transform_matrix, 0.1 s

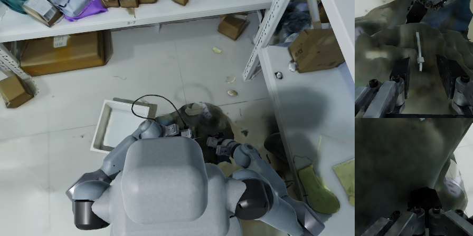R 340 -196 116, 54 42 -73, 84 -22 50, 0. L 307 -118 173, 3 -67 -74, -100 -4 0, 31. Camera -40 -23 1554, 32 -1 -95, -7 -100 -1
right matrix: -0.047 0.838 0.543 0.340 0.883 -0.219 0.415 -0.196 0.467 0.499 -0.730 0.116; gripper: 0.000
left matrix: 0.034 -0.999 0.028 0.307 -0.742 -0.044 -0.669 -0.118 0.669 0.002 -0.743 0.173; gripper: 0.031

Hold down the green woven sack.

right matrix: -0.037 0.850 0.526 0.332 0.887 -0.215 0.409 -0.198 0.461 0.482 -0.746 0.108
left matrix: 0.028 -0.999 0.024 0.308 -0.743 -0.037 -0.668 -0.118 0.669 0.001 -0.743 0.173; gripper: 0.000
